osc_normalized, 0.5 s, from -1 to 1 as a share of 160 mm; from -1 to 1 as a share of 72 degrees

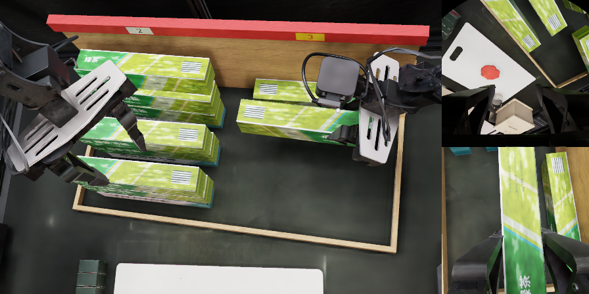R 240 -220 122, 6 60 -80, 99 -15 -4, 33. L 135 38 302, -17 -17 -97, 71 -71 0, 52. Camera -17 -214 850, 29 22 -93, 6 -98 -21

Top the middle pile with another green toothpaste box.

[-0.505, 0.521, 0.636, 0.003, -0.005, -0.244, 0.16, -0.051, -0.052, -0.011, 0.000, 0.000, 0.000, -0.98]
